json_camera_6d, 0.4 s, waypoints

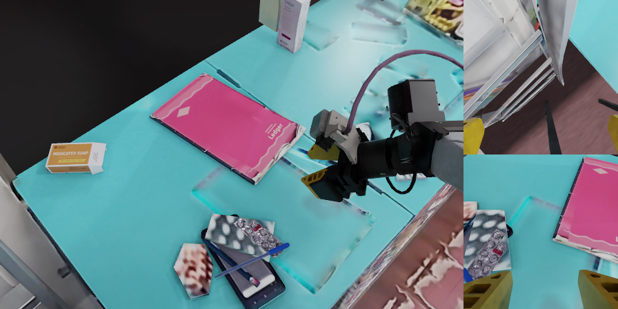R 133 22 700, -77 14 62, 29 -79 54, 50. L -397 98 419, -2 21 98, 100 -5 3, 94. Camera 698, 0 -61 -79
{"right": {"position": [0.133, 0.022, 0.700], "rotation": [-0.560, -0.602, -0.569, 0.294, -0.787, 0.543], "gripper": 0.050}, "left": {"position": [-0.397, 0.098, 0.419], "rotation": [-0.058, -0.976, 0.212, 0.998, -0.053, 0.029], "gripper": 0.094}}

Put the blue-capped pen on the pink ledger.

{"right": {"position": [0.067, 0.075, 0.632], "rotation": [-0.465, -0.324, -0.824, -0.242, -0.849, 0.470], "gripper": 0.043}, "left": {"position": [-0.397, 0.098, 0.419], "rotation": [-0.058, -0.976, 0.212, 0.998, -0.053, 0.029], "gripper": 0.094}}
